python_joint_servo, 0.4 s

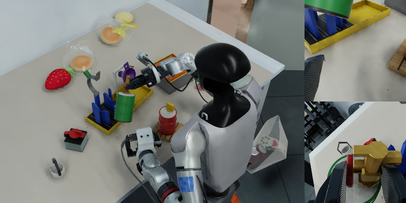R joints -59 -21 15 -1 85 59 -5, 333 84 198, 35 92 -19, 74 -40 -54, 30. L joints 37 34 4 -46 -28 9 -15, 209 136 89, 84 -50 -22, -51 -86 1, 81. Camera -424 649 1089, 52 -47 -72, -67 -74 0
right.servo_j([-1.025, -0.364, 0.263, -0.025, 1.483, 1.023, -0.093])
right.gripper.move(0.030)
left.servo_j([0.650, 0.590, 0.068, -0.807, -0.483, 0.152, -0.267])
left.gripper.move(0.081)

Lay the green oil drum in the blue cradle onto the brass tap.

right.servo_j([-0.941, -0.265, 0.165, 0.118, 1.563, 0.893, -0.077])
right.gripper.move(0.018)
left.servo_j([0.652, 0.606, 0.062, -0.805, -0.489, 0.143, -0.254])
left.gripper.move(0.083)
